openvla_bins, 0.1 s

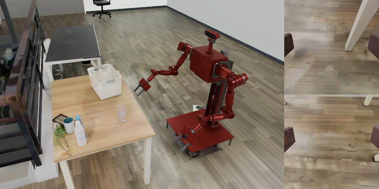R -62 -18 2395, -69 71 13, -38 -51 77, 94. L 314 444 1844, -66 73 15, -39 -51 77, 94. Base. Head 0 8. Camera 1260, 0 -83 -56

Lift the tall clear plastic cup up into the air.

128 125 126 128 128 128 254 128 125 126 128 128 128 255 128 128 128 128 128
